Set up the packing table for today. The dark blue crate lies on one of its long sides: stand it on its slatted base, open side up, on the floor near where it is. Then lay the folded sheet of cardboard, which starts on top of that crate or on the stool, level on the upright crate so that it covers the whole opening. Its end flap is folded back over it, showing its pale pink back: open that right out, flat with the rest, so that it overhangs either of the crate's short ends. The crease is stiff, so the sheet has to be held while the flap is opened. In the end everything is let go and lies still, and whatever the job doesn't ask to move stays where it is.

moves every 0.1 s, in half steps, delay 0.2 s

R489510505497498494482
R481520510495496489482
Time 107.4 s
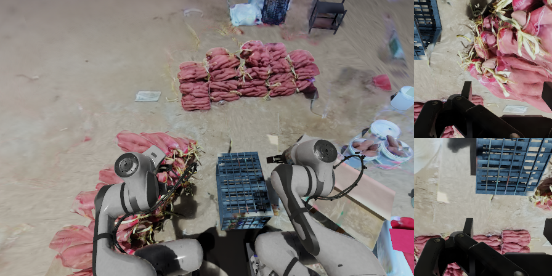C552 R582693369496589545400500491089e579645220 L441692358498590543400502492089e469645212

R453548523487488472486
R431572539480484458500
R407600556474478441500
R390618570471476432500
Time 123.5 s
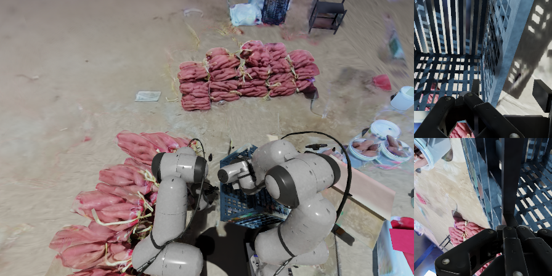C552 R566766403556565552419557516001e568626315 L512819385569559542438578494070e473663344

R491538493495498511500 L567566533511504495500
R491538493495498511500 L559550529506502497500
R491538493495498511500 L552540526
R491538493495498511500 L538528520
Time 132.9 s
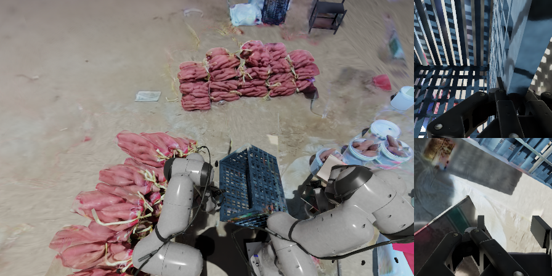C552 R654784368476581554481441579063e620634297 L527835391574552543442581502012e478684351

R558560394557558508500
R556556408559558498500
R557554418557558490500
R560550432554560482500
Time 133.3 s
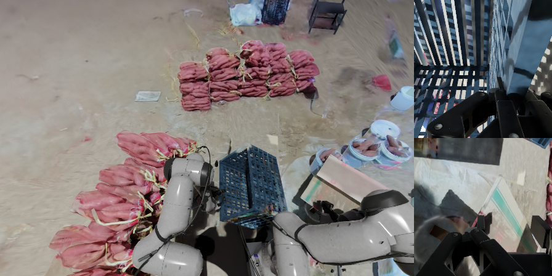C552 R664792347493562578507422562063e633643280 L527835391574552543442581502012e478684351

R559548440553560476500
R556548444551560473500
R554548446551558471500
R550546449547554473500
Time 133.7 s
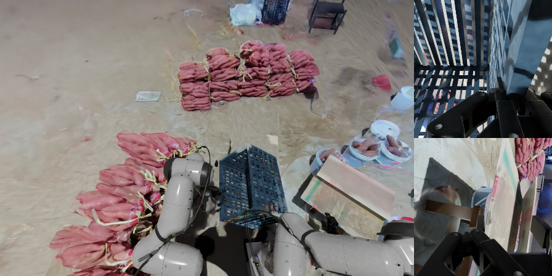C552 R672797336520542589514409540063e641654264 L527835391574552543442581502012e478684351

R545546453543550475500
R536540462537542478500
R529534471530534481500
R520524482524524486500
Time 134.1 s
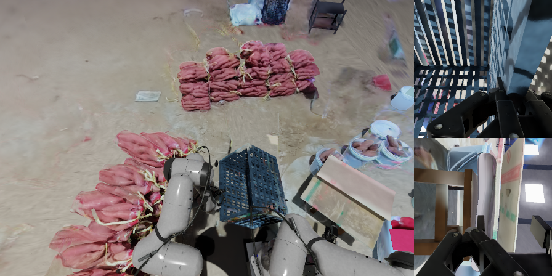C552 R680802326550517585508401515063e645674247 L527835391574552543442581502012e478684351

R513516491517514492500
R504510498513506495500
R500502502508502497500
R496500504506500499500
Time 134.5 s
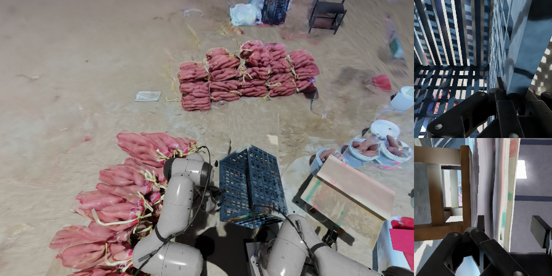C552 R684806322564503577501400503063e645688239 L527835391574552543442581502012e478684351

R491498505
R489498505
R489498505
R489500505
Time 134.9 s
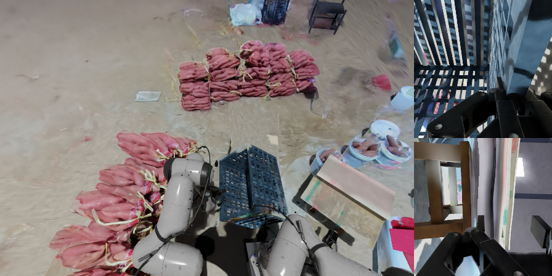C552 R686807321565501576500400502063e645690239 L527835391574552543442581502012e478684351

R489502505
R491500507
R495500506
R498498504
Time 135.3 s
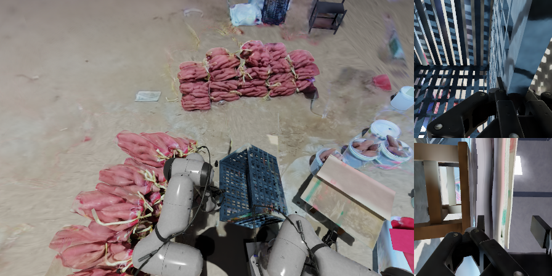C552 R685807321566500575500400500063e645691239 L527835391574552543442581502012e478684351

hold
hold
R502498496
R502498498
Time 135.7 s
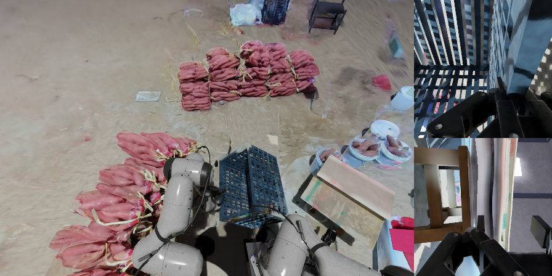C552 R684807322565500576500400499063e645692240 L527835391574552543442581502012e478684351

R502496498
hold
hold
hold
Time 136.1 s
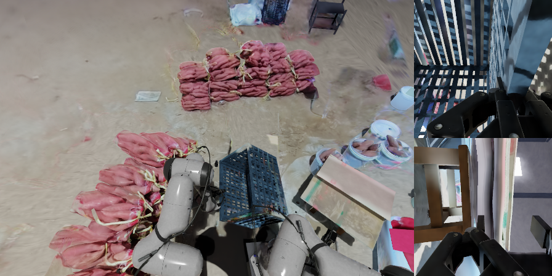C552 R685807322565500576500400499063e645692240 L527835391574552543442581502012e478684351

hold
hold
hold
R496498502
R496500502
R496500502
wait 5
R506500505500500500487
R509500507500500500487
R524498521500500500490
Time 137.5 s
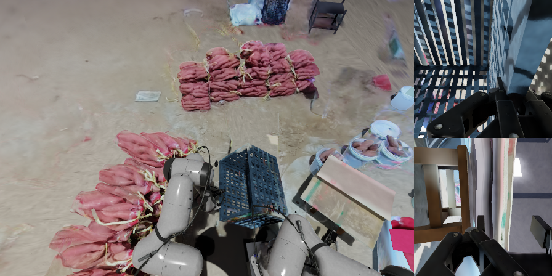C552 R684807322565500576500400499063e645691240 L527835391574552543442581502012e478684351

R537498532
R553498548
R564502557
R564508559
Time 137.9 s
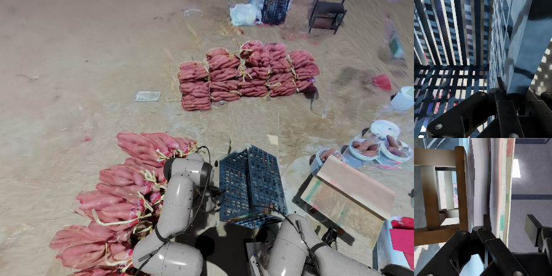C552 R685806323564499577500400499049e646691240 L527835391574552543442581502012e478684351

R560512555
R552516544496502504500
R544518535496504504500
R536520522497506506500
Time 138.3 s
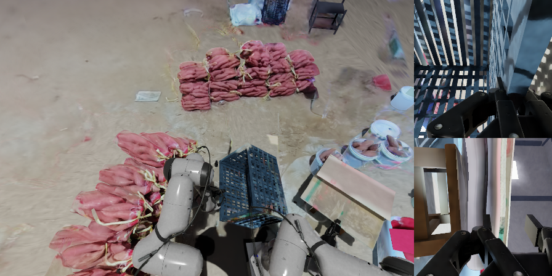C552 R692804331563497577499400498049e648691246 L527835391574552543441581502012e478684351

R529520515497506506500
R523520509497506506500
R520520504498506504500
R518520502498506504500
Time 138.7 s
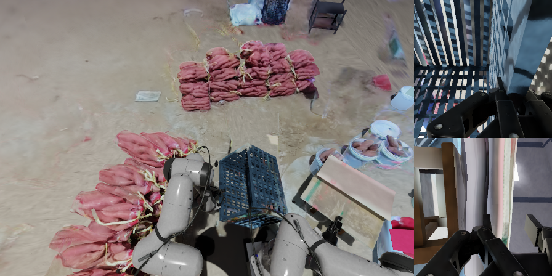C552 R696804336563498578499400498049e650690249 L527835391574552543441581502012e478684351

R518520504498506504500
R516520504498506504500
R516520504498506504500
R514516504500504504500
R510514505
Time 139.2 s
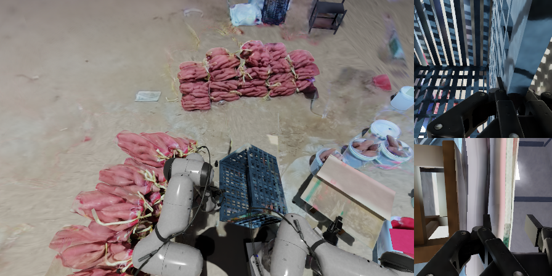C552 R697804335563499577499400499049e650691249 L527835391574552543441581502012e478684351

R506510503
R502506500
hold
hold
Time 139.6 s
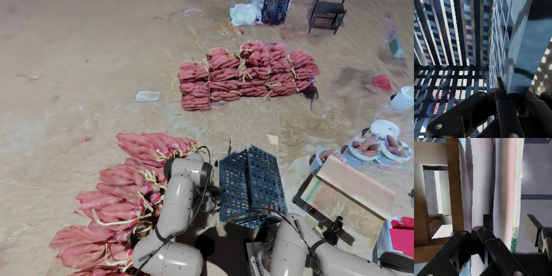C552 R698806336564500577500400499049e650692249 L527835391574552543441581502012e478684351

hold
R500496498
R500496498
R500496498
R500496498
R500496498
R498496498
R498496498
R498496498
R498496498
R498496498
R498496498
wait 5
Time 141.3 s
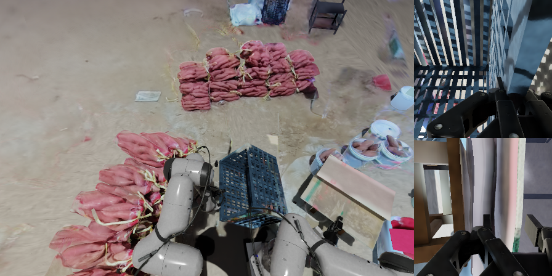C552 R698806336564500577501400499049e650692249 L527835391574552543441581502012e478684351

hold
hold
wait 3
R500500502500500500460
R500500502500500500460 L502498498
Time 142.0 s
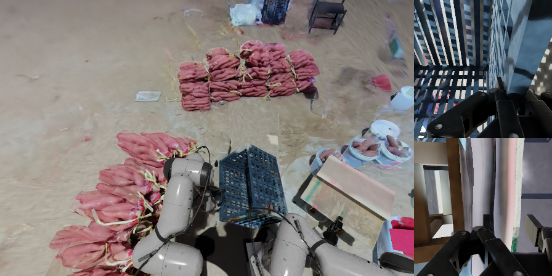C552 R698806336564500576501400499049e650692249 L527835391574552543441581502012e478684351

R500500502500500500460
R500500500500500500466
R500498500500500500476
R500498500500500500486
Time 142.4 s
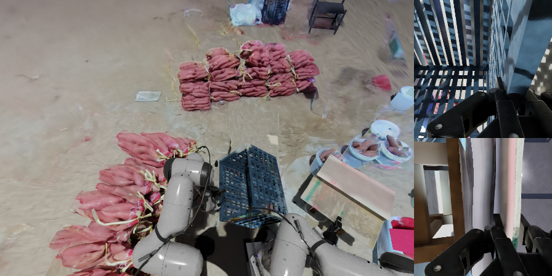C552 R698806336564500576501400499025e650692249 L527835391574552543441581502012e478684351

R502496500500500498492 L502496498
R502496500500500498492 L502496498
R502496500500500498492 L502496498
R502496500 L502496498
